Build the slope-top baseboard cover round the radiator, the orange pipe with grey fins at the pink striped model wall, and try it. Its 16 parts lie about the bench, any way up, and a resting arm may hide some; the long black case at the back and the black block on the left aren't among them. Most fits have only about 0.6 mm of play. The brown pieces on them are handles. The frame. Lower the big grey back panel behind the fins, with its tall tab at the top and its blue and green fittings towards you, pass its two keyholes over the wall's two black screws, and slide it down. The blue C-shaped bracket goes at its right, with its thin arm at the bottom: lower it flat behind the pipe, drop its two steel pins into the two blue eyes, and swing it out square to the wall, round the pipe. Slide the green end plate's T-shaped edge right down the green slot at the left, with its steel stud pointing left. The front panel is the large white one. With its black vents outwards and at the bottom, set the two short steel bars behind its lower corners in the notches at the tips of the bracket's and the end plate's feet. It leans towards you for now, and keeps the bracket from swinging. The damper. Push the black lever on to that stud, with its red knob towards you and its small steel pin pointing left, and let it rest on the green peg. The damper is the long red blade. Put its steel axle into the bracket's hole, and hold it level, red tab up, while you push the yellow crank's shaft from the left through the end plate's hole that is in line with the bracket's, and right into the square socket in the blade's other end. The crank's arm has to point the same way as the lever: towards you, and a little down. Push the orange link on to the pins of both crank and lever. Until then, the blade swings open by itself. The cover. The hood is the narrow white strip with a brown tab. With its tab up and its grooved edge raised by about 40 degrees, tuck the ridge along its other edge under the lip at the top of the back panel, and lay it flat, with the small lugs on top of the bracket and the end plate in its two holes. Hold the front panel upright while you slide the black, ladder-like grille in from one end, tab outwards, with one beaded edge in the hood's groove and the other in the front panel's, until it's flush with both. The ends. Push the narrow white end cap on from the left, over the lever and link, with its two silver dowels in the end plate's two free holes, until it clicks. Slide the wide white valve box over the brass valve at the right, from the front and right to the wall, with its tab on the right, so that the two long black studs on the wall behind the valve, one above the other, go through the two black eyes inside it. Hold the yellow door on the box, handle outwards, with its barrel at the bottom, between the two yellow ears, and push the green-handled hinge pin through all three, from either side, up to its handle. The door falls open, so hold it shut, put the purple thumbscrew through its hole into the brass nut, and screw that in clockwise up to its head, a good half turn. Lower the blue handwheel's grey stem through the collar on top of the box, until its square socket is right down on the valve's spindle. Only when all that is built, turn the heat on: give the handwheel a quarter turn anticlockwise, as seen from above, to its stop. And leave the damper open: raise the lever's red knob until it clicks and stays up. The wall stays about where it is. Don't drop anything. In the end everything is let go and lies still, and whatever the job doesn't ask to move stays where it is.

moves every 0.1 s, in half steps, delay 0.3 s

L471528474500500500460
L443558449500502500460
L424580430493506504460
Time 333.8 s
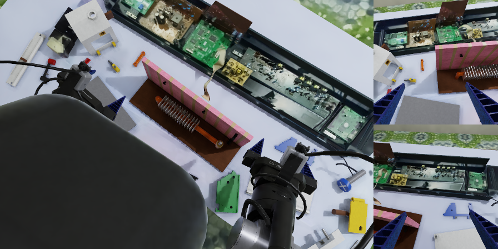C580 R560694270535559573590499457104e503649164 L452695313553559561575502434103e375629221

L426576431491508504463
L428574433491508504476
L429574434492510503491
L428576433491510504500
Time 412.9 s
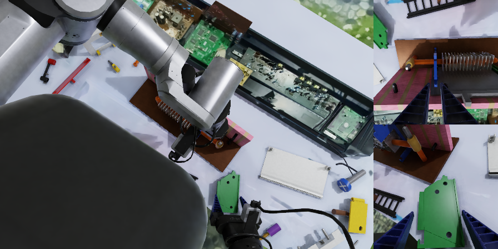C580 R531740240487562577595531491080e542634155 L511708287497600496422500562020e459607314

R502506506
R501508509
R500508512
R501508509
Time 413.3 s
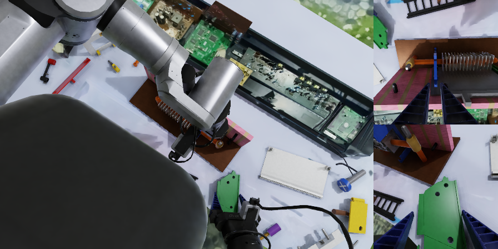C580 R530741242487562577595531491080e541636156 L511708287497600496422500562020e459607314

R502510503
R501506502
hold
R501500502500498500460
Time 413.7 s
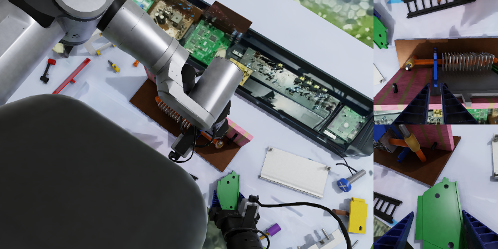C580 R530743243487562577595531491080e541637158 L511708287497600496422500562020e459607314

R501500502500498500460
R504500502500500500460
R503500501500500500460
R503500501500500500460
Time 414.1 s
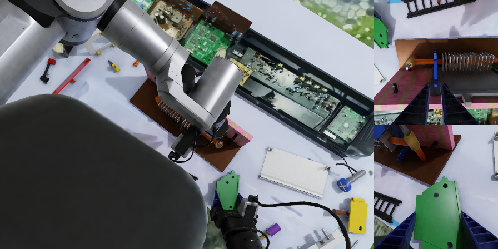C580 R530743243486562577595531492071e541637158 L511708287497600496422500562020e459607314

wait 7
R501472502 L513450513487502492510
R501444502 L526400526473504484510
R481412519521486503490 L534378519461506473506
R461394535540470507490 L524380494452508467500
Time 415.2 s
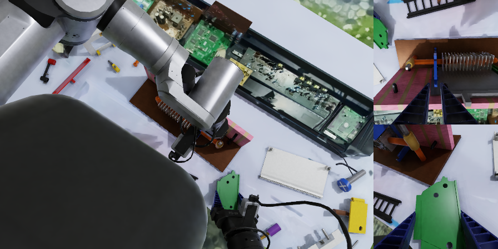C580 R530741243486563576595531492071e543635158 L511705287498600492422504563024e455605316

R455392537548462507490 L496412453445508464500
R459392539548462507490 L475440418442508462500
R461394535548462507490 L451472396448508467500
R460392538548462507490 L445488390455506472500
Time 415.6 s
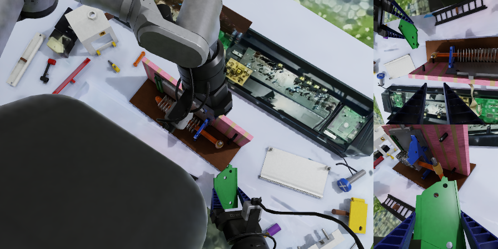C580 R524720249470542586593534516071e549630157 L515681286519589459431542559030e437603324

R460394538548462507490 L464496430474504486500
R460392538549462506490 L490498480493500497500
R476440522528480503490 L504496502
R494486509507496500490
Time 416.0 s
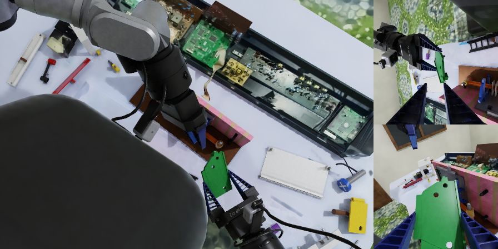C580 R516697256444509582581527552071e555630163 L505678267530567433444570544030e420611326

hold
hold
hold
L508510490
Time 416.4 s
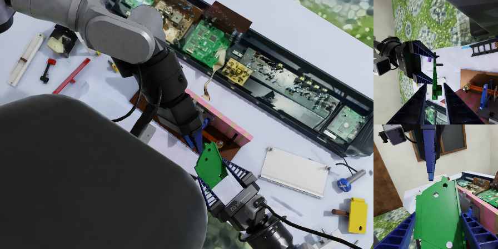C580 R513690259437499578576520562071e557631168 L505678267531568433444570544030e419613325

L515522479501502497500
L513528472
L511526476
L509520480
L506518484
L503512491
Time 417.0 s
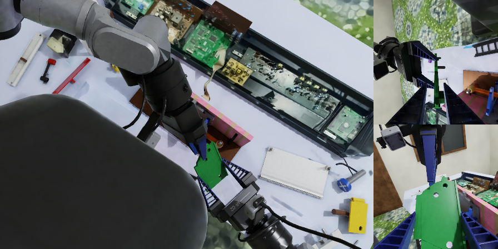C580 R513690259437499578576520562071e557631167 L508682262532567433446571545030e422616324

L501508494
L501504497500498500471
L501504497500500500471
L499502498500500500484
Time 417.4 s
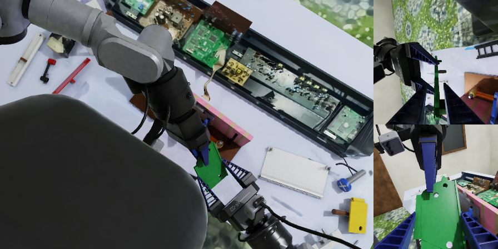C580 R513690259437499578576520562071e557631167 L509684260532567433446571545030e424617323

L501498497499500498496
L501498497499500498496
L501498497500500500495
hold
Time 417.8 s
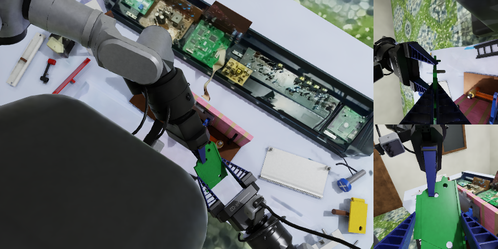C580 R513690259437499578576520562071e557631167 L509685260532567434445571545006e424617323

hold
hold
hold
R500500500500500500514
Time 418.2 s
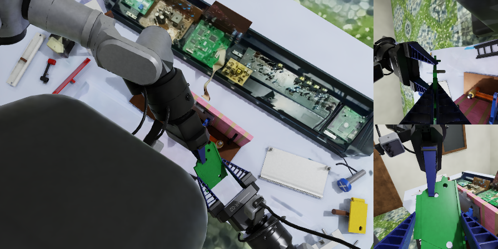C580 R513690259437499578576520562071e557631167 L509685260532568434445570545006e423617323

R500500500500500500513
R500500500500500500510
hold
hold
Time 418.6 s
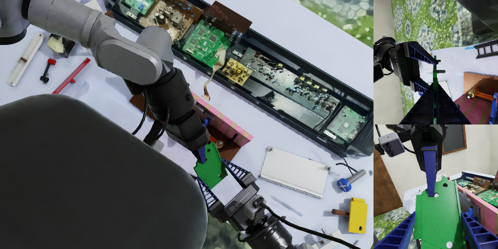C580 R513690259437499578576520562081e557631167 L509685260532567434445571545006e423617323

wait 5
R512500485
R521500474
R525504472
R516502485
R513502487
